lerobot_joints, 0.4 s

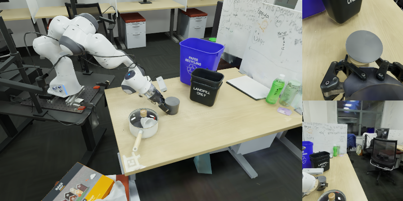R joints -41 56 34 -119 -5 201 135, 693 -41 32, 64 21 -74, 34 -94 3, 88. Camera 769 -1012 815, -15 78 -60, 98 19 0
{"j1.pos": -41.2, "j2.pos": 55.9, "j3.pos": 34.2, "j4.pos": -119.1, "j5.pos": -4.6, "j6.pos": 201.3, "j7.pos": 134.9, "grip.pos": 100}

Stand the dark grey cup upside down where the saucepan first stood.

{"j1.pos": -45.1, "j2.pos": 53.1, "j3.pos": 35.6, "j4.pos": -124.9, "j5.pos": -6.0, "j6.pos": 202.8, "j7.pos": 135.0, "grip.pos": 100}
